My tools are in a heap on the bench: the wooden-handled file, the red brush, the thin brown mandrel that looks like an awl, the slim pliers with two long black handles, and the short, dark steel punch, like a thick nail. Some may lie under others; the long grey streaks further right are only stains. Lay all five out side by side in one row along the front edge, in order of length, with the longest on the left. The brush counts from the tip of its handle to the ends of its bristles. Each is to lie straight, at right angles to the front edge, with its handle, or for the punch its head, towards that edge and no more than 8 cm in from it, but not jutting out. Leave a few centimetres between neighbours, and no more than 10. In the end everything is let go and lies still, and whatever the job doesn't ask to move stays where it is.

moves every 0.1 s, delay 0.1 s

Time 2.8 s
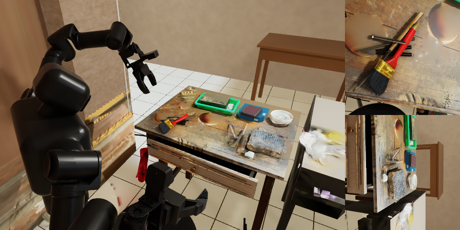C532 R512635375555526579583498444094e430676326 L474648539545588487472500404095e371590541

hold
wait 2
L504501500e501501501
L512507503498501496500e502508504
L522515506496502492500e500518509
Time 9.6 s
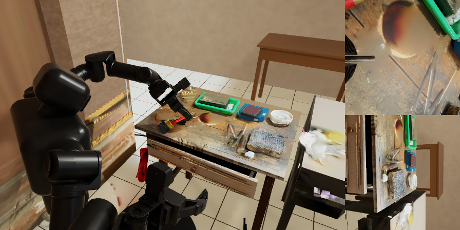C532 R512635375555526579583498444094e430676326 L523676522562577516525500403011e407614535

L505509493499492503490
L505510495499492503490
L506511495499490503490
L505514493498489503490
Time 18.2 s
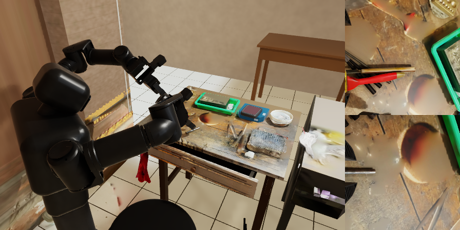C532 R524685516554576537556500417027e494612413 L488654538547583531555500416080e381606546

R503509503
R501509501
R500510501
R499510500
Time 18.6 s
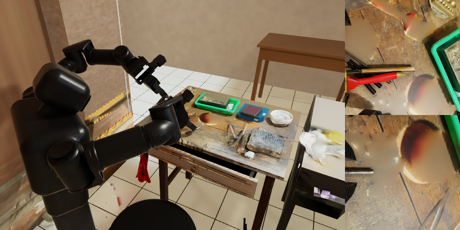C532 R526689517554576537556500417027e493614414 L488654538546583531555500416080e381606546

R500507500e502511499
R500503501e502510499
R500503499
R501502499500501500473
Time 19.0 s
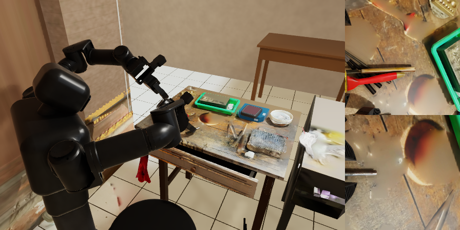C532 R525691518554576537557500418027e494617414 L488654538546583531555500416080e381606546

R501502499500501500473
R500502499499500500482
R499502499499500500490
R499502499500500501490
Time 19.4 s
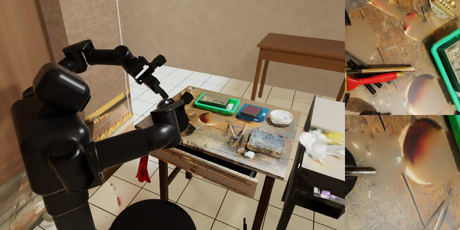C532 R526691518555575537556500417011e494617414 L488654538546583531555500416080e381606546

R499502499500500501490
R499495499
R499487499499499500490
R511476491500491500490
R524467483501485500490
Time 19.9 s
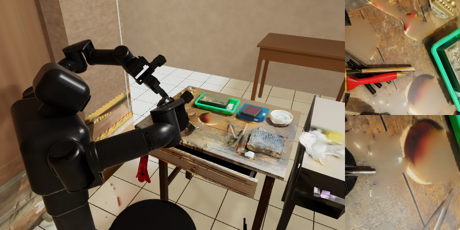C532 R525689517552576538559500419011e494616413 L488654538546583531555500416080e381606546

R523476485501492499490
R508491496
R498501501
hold
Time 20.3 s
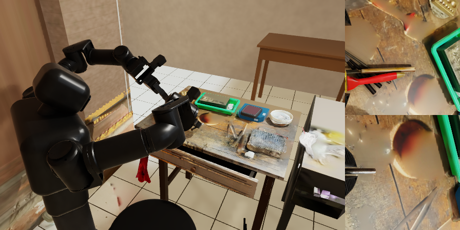C532 R531682513549576543566500425011e496611405 L488654538546583531555500416080e381606546

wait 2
R502499500e500499499
R510499499501498499490e501499497
R523499497503496498490e502499493
R536498492503496498490e503498489
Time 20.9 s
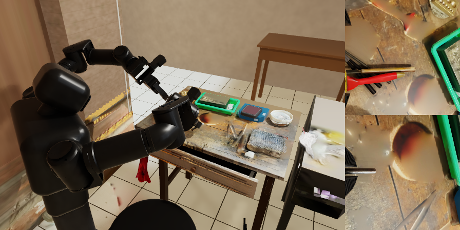C532 R533682513547575546569501428011e497610405 L488654538546583531555500416080e381606546

R544498487503496497490e503498488
R548498482503495497490e504498486
R550500474501494498490e504499484
R551501468500494498490e504499484
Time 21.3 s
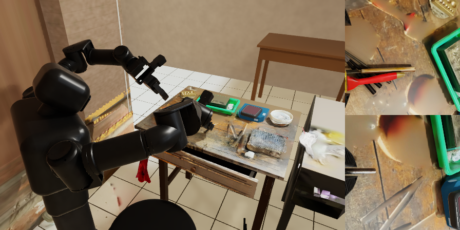C532 R549683508545572554576501435011e498610400 L488654538546583531555500416080e381606546

R548502462499495499490e503498483
R544504457498496500490e503498483
R540503456497496500490e503499484
R534503456497497501490e502499486
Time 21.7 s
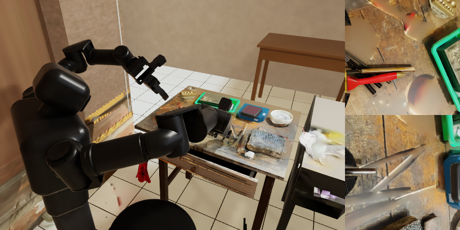C532 R566685494539573556582500443011e499610394 L488654538546583531555500416080e381606546

R527502461497498502490e501499488
R521501469497499501490e501499491
R513499481e500499494
R506498492e500499496
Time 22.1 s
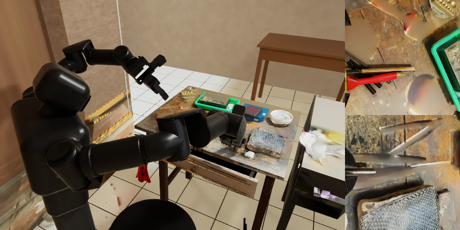C532 R575687480535576555584500446011e500610390 L488654538546583531555500416080e381606546

R502497498
R501497500
R501498499
R501498499
R501498500
R501498500
R501498500
R501498500
R501498500
R501498500
R501498500
R501498500
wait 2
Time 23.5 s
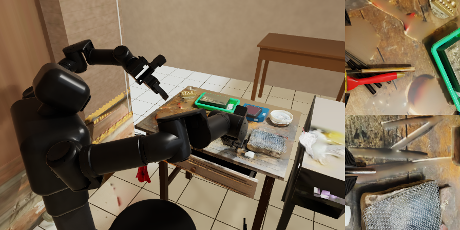C532 R576686479536576554584499446011e500610389 L488654538546583531555500416080e381606546

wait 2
R500506500
R500512500
R499513499
R499513499
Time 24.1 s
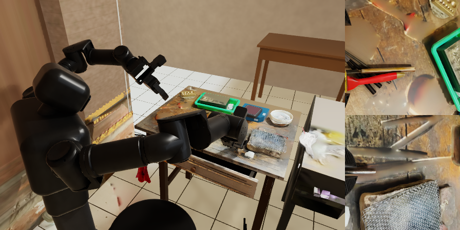C532 R576688479536575555584499446011e500611389 L488654538546583531555500416080e381606546

R500512499
R499510499500500501515
R499506499500500501515
R500503500500500500513
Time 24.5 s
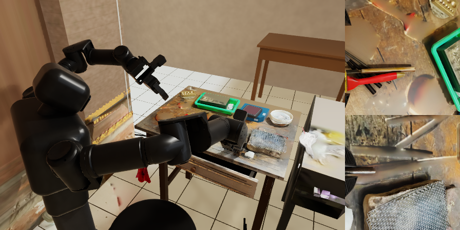C532 R576691479536575555584500446015e500612389 L488654538546583531555500416080e381606546

R499503499499500500506
R499504499
R499504499
R499503500
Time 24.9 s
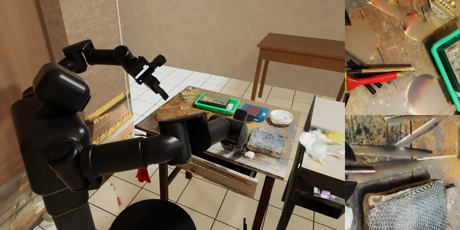C532 R576690479536575555584499445025e500612389 L488654538546583531555500416080e381606546

R499503500
R498494500
R498484500
R502477497
R506477492
R509483488500500501507
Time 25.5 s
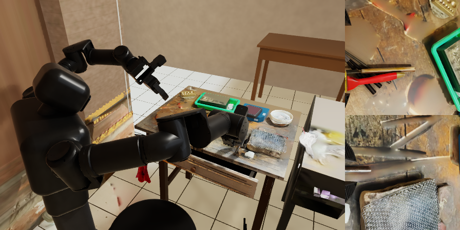C532 R577684478536576555584499446025e500609388 L488654538546583531555500416080e381606546

R511487486500500500507
R512490484500500500508
R511490484500500500505
R511490486
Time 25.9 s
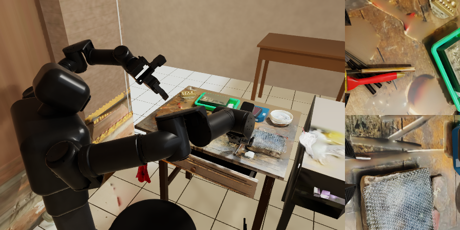C532 R581678473535576555584500446032e499607387 L488654538546583531555500416080e381606546

R510491487
R506495492
R502499496
R499502499
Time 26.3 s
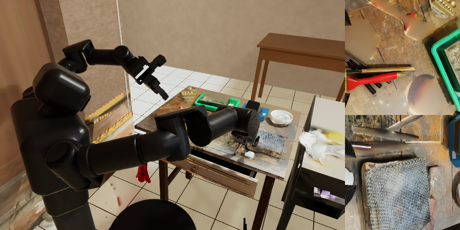C532 R584675469536575555584500446034e499606386 L488654538546583531555500416080e381606546

R499502499
R499502499
R499502499
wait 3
L502502496e503499499
L506506488502499501500e510495496
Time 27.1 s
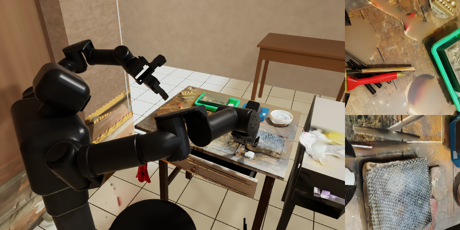C532 R584675469536576555584500446034e499606385 L488654538546583531555500417080e382606546

L510513476504500503500e519489491
L511520468506500504500e526483486
L508525467509499504500e530479481
L503528470512498505500e532477476
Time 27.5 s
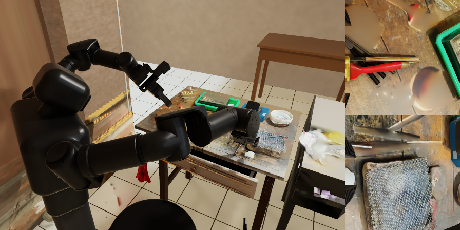C532 R584675469536576555584500446034e499606385 L492660528543582537556507418080e390601541

L498529477514497505500e532475471
L493527488516495504500e530475469
L488522499517495503500e526477468
L486516507516495501500e521479469
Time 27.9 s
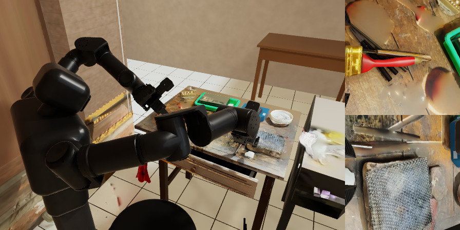C532 R584675469536576555584500446034e499606385 L491670520536575555560526425080e402592530

L486509512515495500500e516482472
L488505513512496500500e512487478
L492502509507497500500e507492486
L496500505503499500500e503497494
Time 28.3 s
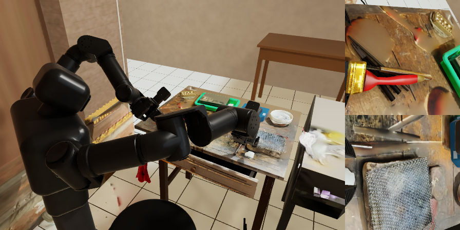C532 R584675469536576555584500446034e499606385 L486674524532564570565539435080e408586520

hold
hold
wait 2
L504505501
L508509503500500501500
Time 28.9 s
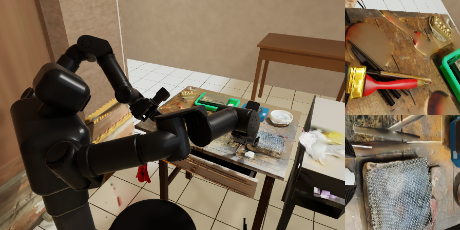C532 R584675469536576555584500446034e499606385 L486674524532562571565540436080e409585519

L510511504
L510511504
L510512504501500501500e509516504
L510512504e508517505
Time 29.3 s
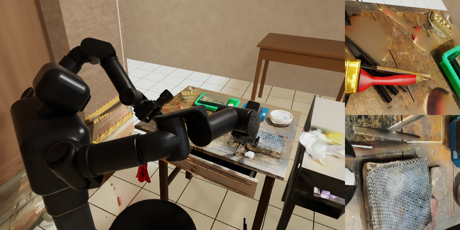C532 R584675469536576555584500446034e499606385 L490678526532562572565541436080e412588518

L509513504
L510511504
L506508502
L505509502501500501500
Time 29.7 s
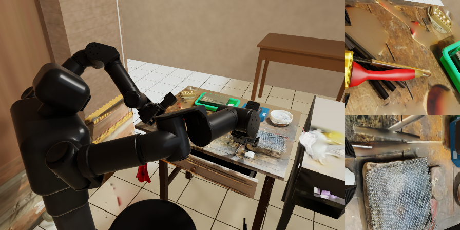C532 R584675469536576555584500446034e499606385 L494682528532562572564542436080e415593519

L507512503
L504510502e505513503
L501510501e502513506
L500512499
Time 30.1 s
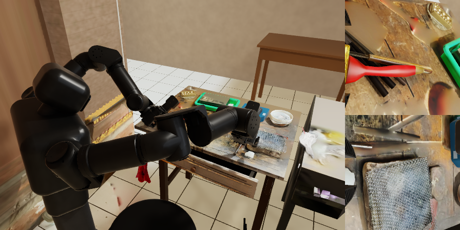C532 R584675469536576555584500446034e499606385 L496685529531561573564543436080e417596519

L500510499
L500507500
L500505500
L500504500
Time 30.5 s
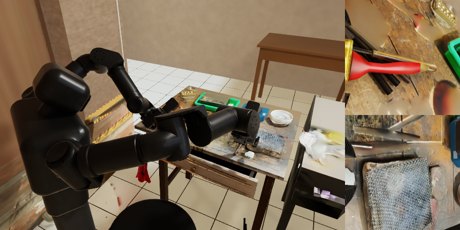C532 R584675469536576555584500446034e499606385 L496688528531562572564543436080e418599519

L500502500500500500460
L500502500500500500460
L499503500500500501460
L498503500500499501460
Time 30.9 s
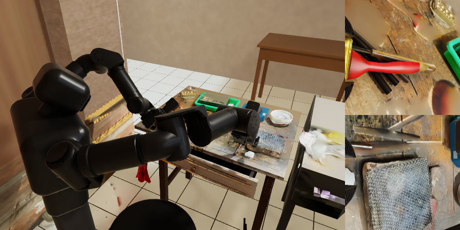C532 R584675469536576555584500446034e499606385 L496688528532561573564542436057e418599519

L498503500500499501460
L498503499500500501460
L499496499e496500505
L499488499499501501490e492495506
